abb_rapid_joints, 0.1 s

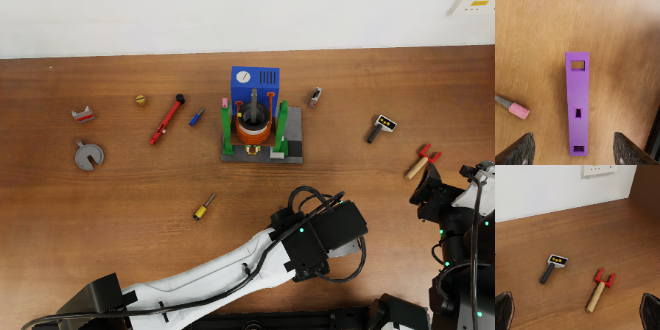R joints -23 30 34 -23 -1 0, 248 -340 262, 88 -33 -35, -35 -94 0, 79. L joints -67 100 78 -55 2 10, 145 -92 130, 7 -23 -97, -97 -23 -2, 55. Camera 70 30 787, 37 -2 -93, -3 -100 1
T_ROB_R: MoveAbsJ [-22.7,30.5,33.8,-22.7,-1.4,0.3], vmax, fine, tool0;
T_ROB_R: g_MoveTo 79.0;
T_ROB_L: MoveAbsJ [-66.8,100.1,78.5,-55.5,1.5,10.3], vmax, fine, tool0;
T_ROB_L: g_MoveTo 55.0;

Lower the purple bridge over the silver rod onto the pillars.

T_ROB_R: g_MoveTo 78.4;
T_ROB_L: MoveAbsJ [-66.8,100.5,78.1,-54.7,1.4,10.2], vmax, fine, tool0;
T_ROB_L: g_MoveTo 56.0;
